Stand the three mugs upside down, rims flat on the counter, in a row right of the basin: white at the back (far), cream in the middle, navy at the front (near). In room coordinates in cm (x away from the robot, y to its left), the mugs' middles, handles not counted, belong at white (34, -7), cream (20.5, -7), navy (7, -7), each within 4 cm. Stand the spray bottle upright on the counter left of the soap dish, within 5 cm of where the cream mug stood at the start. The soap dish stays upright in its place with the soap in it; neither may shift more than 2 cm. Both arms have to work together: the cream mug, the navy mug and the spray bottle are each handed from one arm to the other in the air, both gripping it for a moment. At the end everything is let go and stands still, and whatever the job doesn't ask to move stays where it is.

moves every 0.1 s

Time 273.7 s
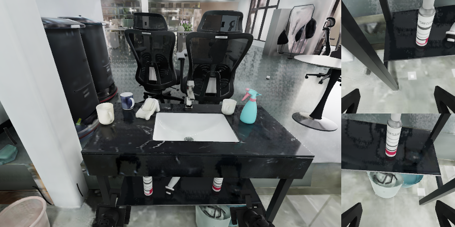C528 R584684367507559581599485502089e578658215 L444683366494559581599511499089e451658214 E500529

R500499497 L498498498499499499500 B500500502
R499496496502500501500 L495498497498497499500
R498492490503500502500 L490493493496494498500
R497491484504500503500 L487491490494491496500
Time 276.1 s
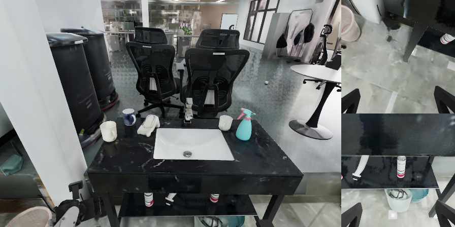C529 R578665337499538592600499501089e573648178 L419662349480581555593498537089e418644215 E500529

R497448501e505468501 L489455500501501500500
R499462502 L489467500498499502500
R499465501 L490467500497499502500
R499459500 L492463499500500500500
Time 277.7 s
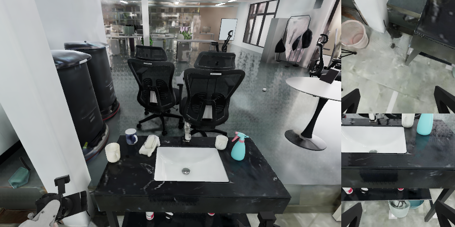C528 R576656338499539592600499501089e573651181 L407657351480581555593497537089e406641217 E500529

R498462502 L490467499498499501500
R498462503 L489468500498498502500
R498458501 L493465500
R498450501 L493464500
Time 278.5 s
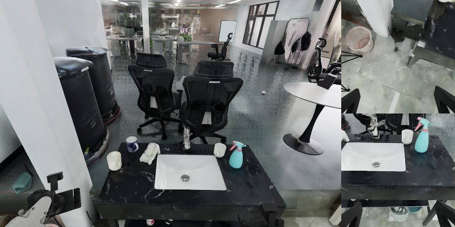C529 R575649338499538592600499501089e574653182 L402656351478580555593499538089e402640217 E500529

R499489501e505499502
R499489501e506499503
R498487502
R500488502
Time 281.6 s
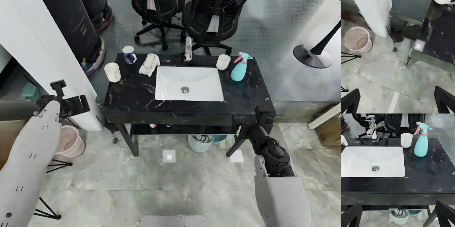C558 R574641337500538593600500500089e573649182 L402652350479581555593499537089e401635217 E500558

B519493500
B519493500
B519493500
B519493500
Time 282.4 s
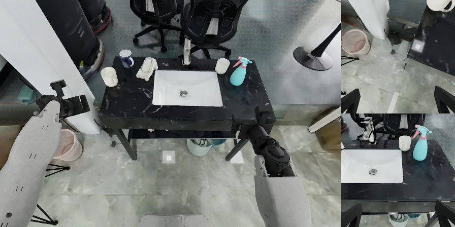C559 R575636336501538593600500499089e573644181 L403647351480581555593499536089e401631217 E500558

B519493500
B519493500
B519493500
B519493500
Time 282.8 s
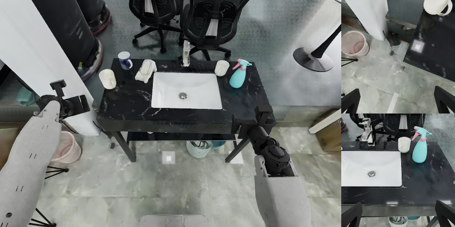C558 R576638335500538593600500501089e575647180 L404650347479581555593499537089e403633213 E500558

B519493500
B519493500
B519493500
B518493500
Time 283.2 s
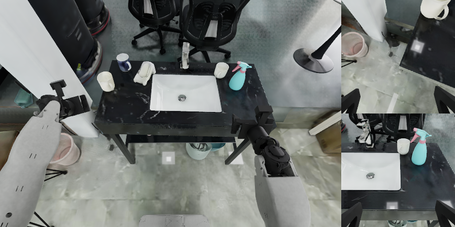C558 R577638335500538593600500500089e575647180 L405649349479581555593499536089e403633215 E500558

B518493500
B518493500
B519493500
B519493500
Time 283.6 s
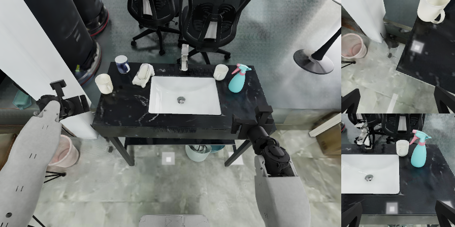C558 R574639335500538593600500500089e572647180 L402650348479581555593499537089e400633214 E500558

B519493500
B519493500
B519493500
B519493500
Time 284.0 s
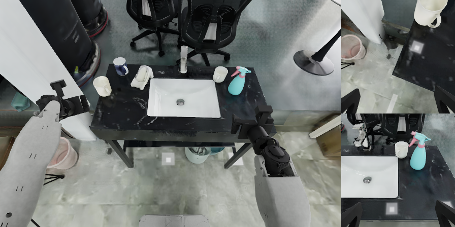C558 R575639337500538593600500500089e573648182 L403651350479581555593499537089e401634217 E500558

B519493500
B519493500
B518493500
B518493500
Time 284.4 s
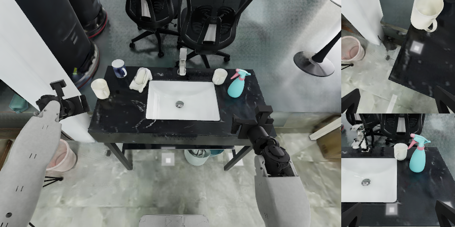C558 R575640338499538592600500501089e575649183 L402652349478581555593499538089e403635216 E500558

B518493500
B519493500
B519493500
B519493500
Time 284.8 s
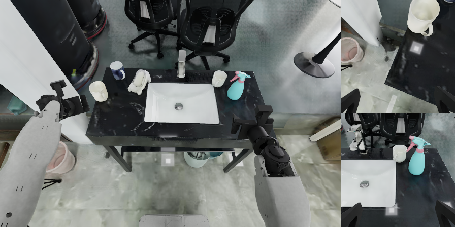C558 R575639337500538593600500500089e574648182 L403651350479581555593499537089e402634217 E500558

B519493500
B519493500
B519493500
B519493500
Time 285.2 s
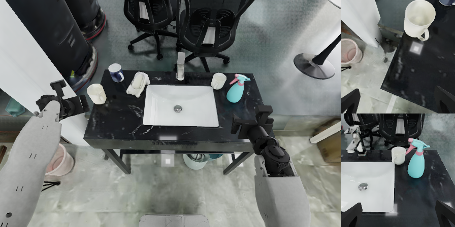C558 R576639336500538593600500500089e575647181 L404650349479581555593499537089e403633215 E500558

B518492500
B518493500
B518493500
B519493500
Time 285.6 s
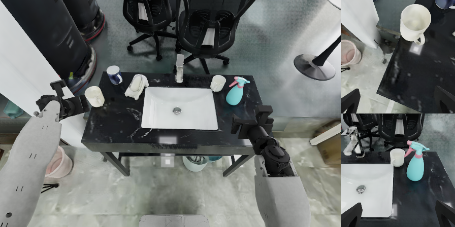C558 R573638343501538593600500500089e571646188 L401649357479581555593499536089e399633223 E500558

B519493500
B519493500
B519493500
B519493500
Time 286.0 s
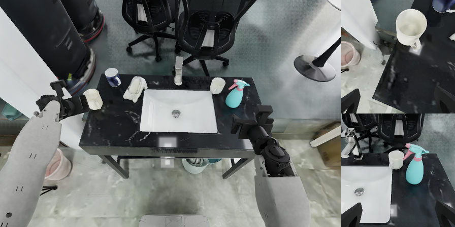C558 R575639338500538593600500501089e574647183 L403650350479581555593499537089e402634217 E500558

B519493500
B519493500
B519493500
B518493500
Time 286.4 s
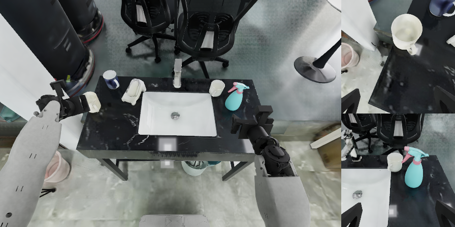C558 R574639338501538592600500499089e570647183 L402650353480581555593499536089e399633219 E500558

B518493500
B518493500
B519493500
B519493500
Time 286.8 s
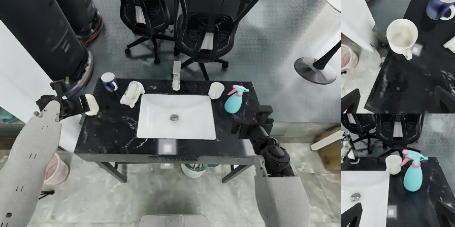C558 R575640337501538593600500500089e572648182 L402651352479581555593499536089e400634218 E500558

B519493500
B519493500
B519493500
B519493500
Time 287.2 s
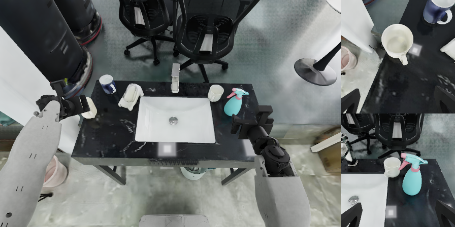C558 R574638337500538593600500500089e573647182 L402650351479581555593499537089e401633217 E500558

B519493500
B519493500
B518493500
B518493500
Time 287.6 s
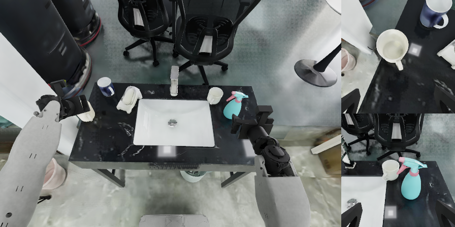C558 R575638337500538593600500500089e573647182 L403650350479581555593499537089e401633217 E500558

B518493500
B519493500
B519492500
B519492500
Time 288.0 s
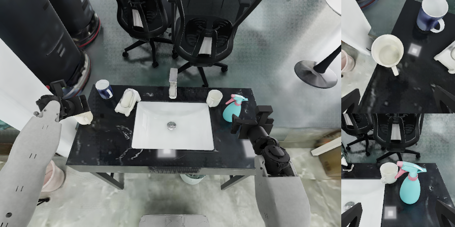C558 R576639336499538593600500501089e576648181 L404650348479581555593499538089e404634214 E500558

B519492500
B519493500
B519493500
B519493500
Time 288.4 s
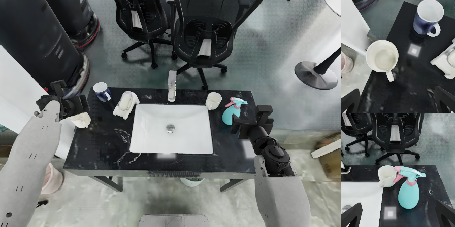C558 R573640335500538593600500500089e572648180 L401651348479581555593499537089e400634214 E500558

B519493500
B518493500
B518493500
B518493500
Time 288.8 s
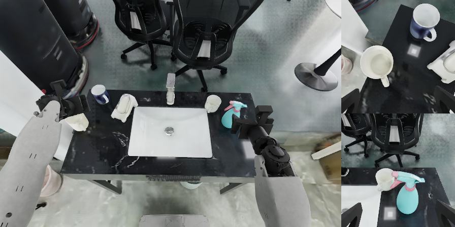C558 R574639337499538593600500501089e574647182 L402650349479581555593499537089e402633216 E500558

B519493500
B519493500
B519493500
B519493500
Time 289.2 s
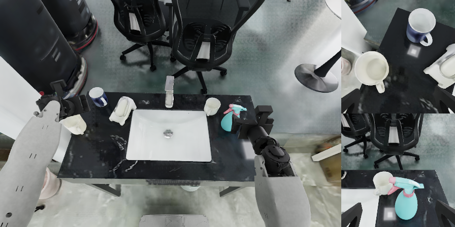C558 R576638334501538592600500499089e573647179 L404650349480581555593499536089e401633215 E500558

B519493500
B519493500
B519493500
B514495500
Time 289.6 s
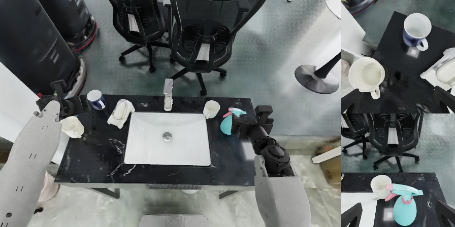C558 R575638339499538593600500501089e575647184 L403650351479581555593499538089e403633217 E500558

B509496500
B505498500
hold
hold
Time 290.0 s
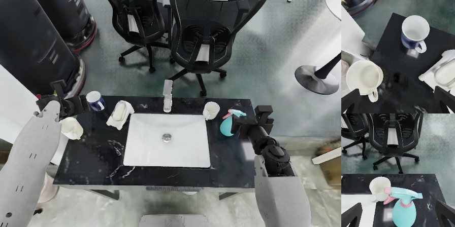C558 R575638339499538593600500501089e575647184 L403650350479581555593499538089e402633217 E500558

hold
hold
R501499500500498500470
R502500501500497499470
R503501502499493498483
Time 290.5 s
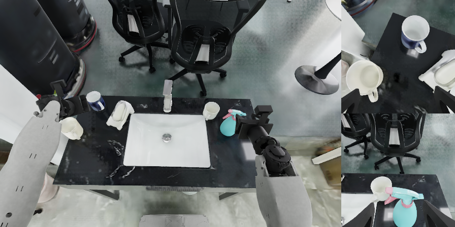C558 R574638339496538592600500505058e578646184 L403650350479581555593499538089e402633217 E500558

R505501504498489498500
R510502506497485497500
R514502508497483496500
R513503509497482496500
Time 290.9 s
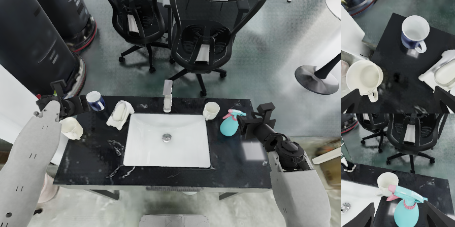C558 R576640340477542588597498526059e595644188 L403650350479581555593499538089e402633217 E500558

R514503509497482495500
R513502509497481495500e566478521
R514501509497480495500e566474524
R514502509496479495500e564471527
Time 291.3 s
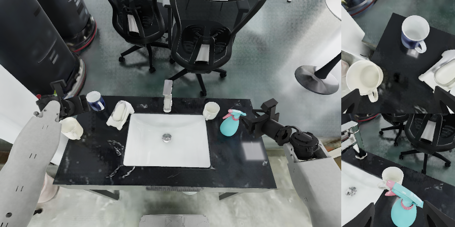C558 R580642342459547578588496548059e616638195 L403650350479581555593499538089e402633217 E500558

R516503510496478495500e561469530
R517502511496477495500e558467534
R516502511496477495500e553466536
R517502511496477495500e547466537
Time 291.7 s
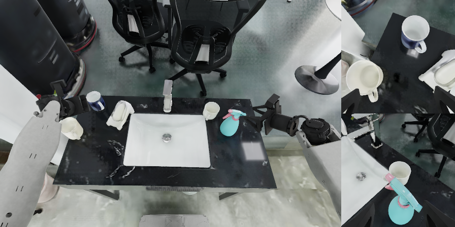C558 R583644345444552564573495568059e632630204 L403650350479581555593499538089e402633217 E500558

R519500512497478495500e540467538
R519499512497480495500
R517498512498482496500
R515498512498482496500
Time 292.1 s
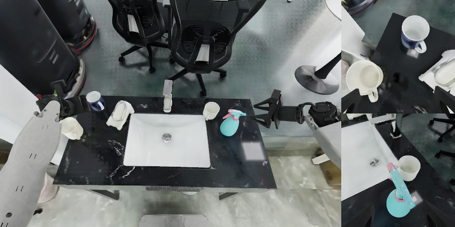C558 R588647347429559539546497589059e646618219 L403650350479581555593499538089e402633217 E500558

R515498512498483496500
R511496510499489497500
R510494509500492498500
R508498505499491498500
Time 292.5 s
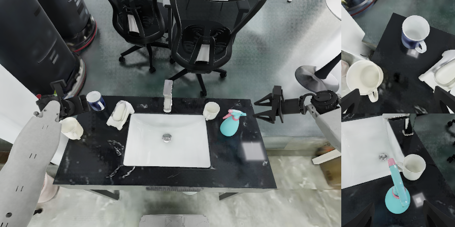C558 R591647350425562524530498595059e648614229 L403650350479581555593499538089e402633217 E500558

R509501506498490497500
R506497506500494498500
R507495507500494499500
R506499504499491499500
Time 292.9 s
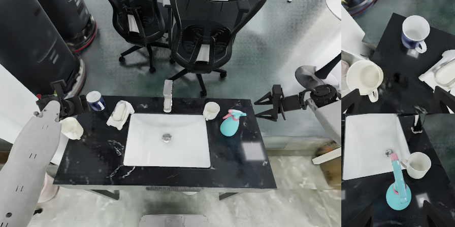C558 R593648350424564514518500598059e648613235 L403650350479581555593499538089e402633217 E500558

R507499506499493498500
R504495506500497499500
R501496502
R501498500
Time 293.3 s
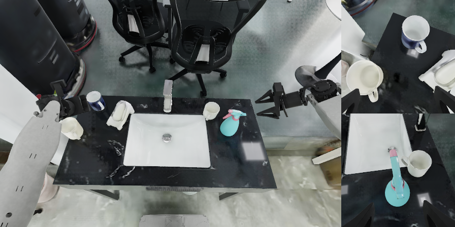C558 R594647352424565511514500599059e648612239 L403650350479581555593499538089e402633217 E500558

hold
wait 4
R497501501
R494504501
R486511501
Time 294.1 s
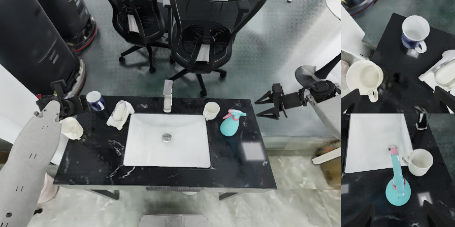C558 R594648352425565510514500599059e648612239 L403650350479581555593499538089e402633217 E500558

R479516501
R475518502
R476517503
R484509504
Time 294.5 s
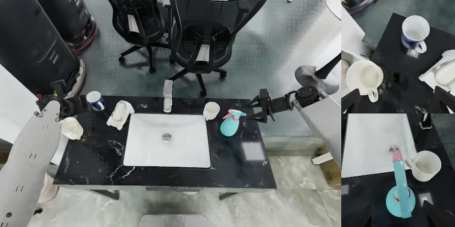C558 R585657352425565509513501599059e643616240 L403650350479581555593499538089e402633217 E500558

R487506504
R488506504
R489506504
R490504504
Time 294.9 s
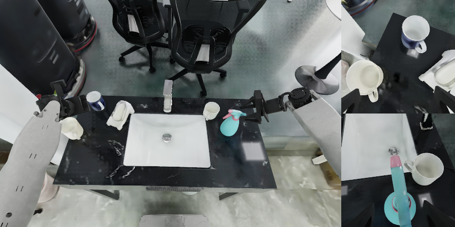C558 R582660353425565510513501599059e641619241 L403650350479581555593499538089e402633217 E500558

R490504502
R492504502
R493503503
R493503503
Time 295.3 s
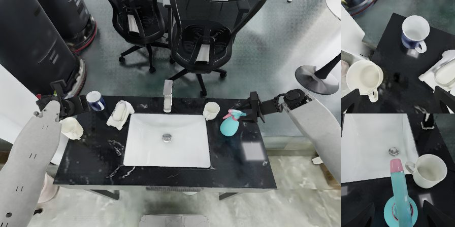C558 R579662353425565510513501599059e639620241 L403650350479581555593499538089e402633217 E500558

R492502502
R494501502
R497500501500500500460
R499498502500500500460
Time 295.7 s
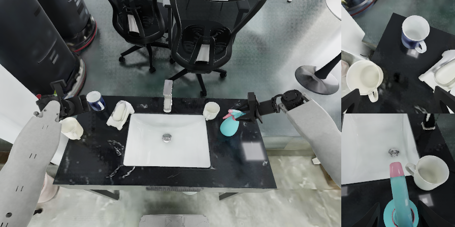C558 R578663353425565510513501599036e638621242 L403650350479581555593499538089e402633217 E500558

R499497502501500500460
R499498501501501500474
R499498501500500501481
R499498501500500501481
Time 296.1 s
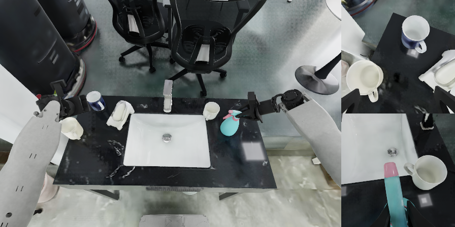C558 R578663354425565510514500599020e638621242 L403650350479581555593499538089e402633217 E500558

R499498500500500500481
hold
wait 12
R500495501500501500490 L498500499500500500460
R501493502500502500490 L495502498500501500460
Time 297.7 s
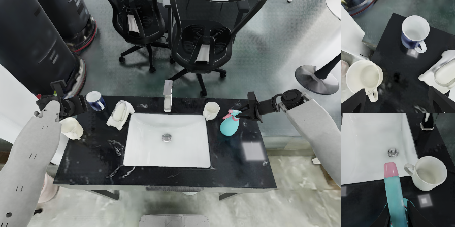C558 R577663354425565510513500599020e638621242 L403650350479581555593499538075e402633217 E500558

R502489503500506500490 L490506495500502500463e468475490
R503485504500510500490 L482509492499503501483e456465486
R504484503500514501490 L472513488499504502500e450457482
R505487503500516500490 L465516485499505502500e453455480
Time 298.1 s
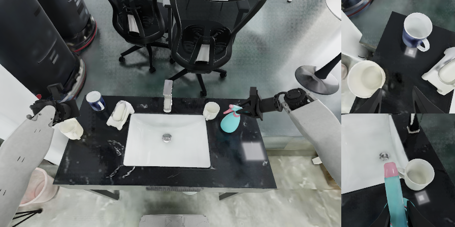C558 R578657357427565523530499596020e639621238 L398653348483581557594497533037e390623212 E500558

R506492503500517500490 L464520483498506502500e457454479
R505495503499517501490 L464521482498506502500e461454482
R507498506499518501490 L464520483498505503500
R505500507499517501490 L465519483498505503500
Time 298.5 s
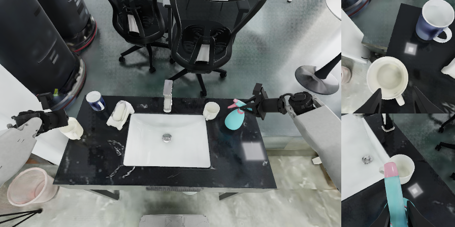C558 R582655360436565541553499585020e637624231 L386661343487581557597498525037e376607205 E500558

R504501507500517501490 L469518485499505501500e475461491
R505500509500517501490 L472519484499505501500e476461493
R506500509500518502490 L472515486498505502500
R506501509500518502490 L474512489498503502500
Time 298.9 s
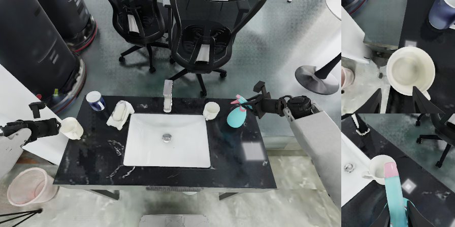C558 R585655364447565554571499570020e632629228 L377667338491582557598498518037e369597202 E500558

R505500509500517502490 L486506494
R504501509499517501490 L495502497e495489500
R505503510500515501490 Le495489501
R505505511500513501490 L499497500
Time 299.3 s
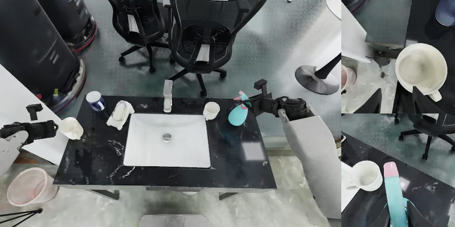C558 R589656369463565567587499549020e621637226 L373669337490582556598499518037e368594203 E500558

R505509508500508501490 L500498500
R504511506500504501490
R504510504500502500490e502498501
R505507504500502500490e505496501
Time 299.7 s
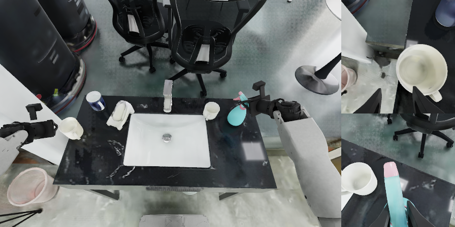C558 R590660371467565568590500543020e617639226 L373669337490582557598500518037e367593203 E500558

R505502502 Le497492501
R503502502 Le496492502
R502503503 L499498500
R502505503 L499497501
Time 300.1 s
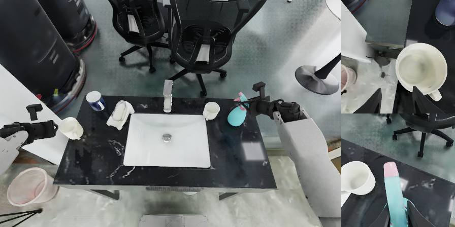C558 R591662371467565569590501543020e617638226 L374670336490582556598500518037e367592203 E500558

R502505502
R502501502
Re505496501
Re505496501
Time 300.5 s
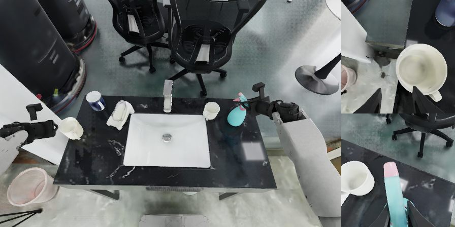C558 R591663372467564569590501543020e618638226 L373669337490582556598500518037e366592203 E500558

hold
R503500500
hold
hold
R501500500500500499540 L500502502
